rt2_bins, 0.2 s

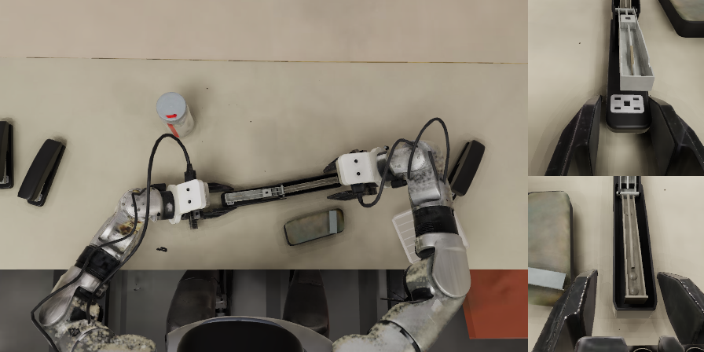R 280 -146 38, -15 69 -71, 98 21 -1, 43. L 246 36 8, 17 -89 -42, -98 -19 1, 29. Camera 153 -2 855, 16 -3 -99, 3 -100 3

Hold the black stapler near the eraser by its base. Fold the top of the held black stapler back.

0 128 128 128 128 128 128 119 128 128 128 128 128 128 255
